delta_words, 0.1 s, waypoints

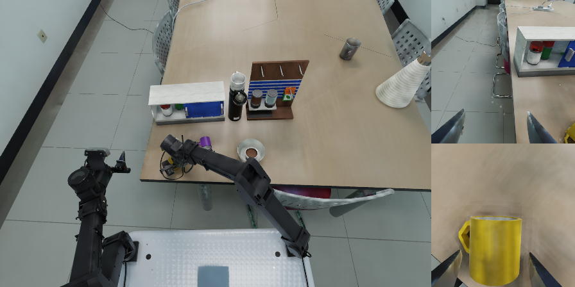R -180 895 413, -31 92 23, 83 14 54, 65. L -389 743 391, 6 26 96, 100 0 -6, 63. Camera 921, -2 87 50, 100 2 0

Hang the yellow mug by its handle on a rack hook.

R left 2 up 1 away 2 tipaway 1 close 1 L right 0 tipaway 0 open 1
